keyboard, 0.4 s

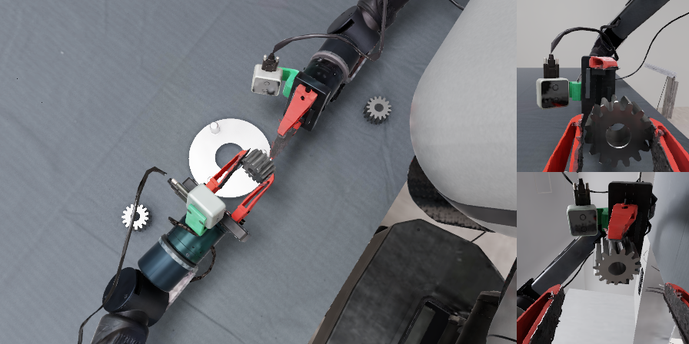R 35 579 203, -53 -16 -84, -12 99 -12, 68. L -5 576 159, 68 -13 72, 73 0 -69, 42. Camera 708, 0 96 26, 100 0 0

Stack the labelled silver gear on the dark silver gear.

R> a1 r2 x1 L> w1 x42
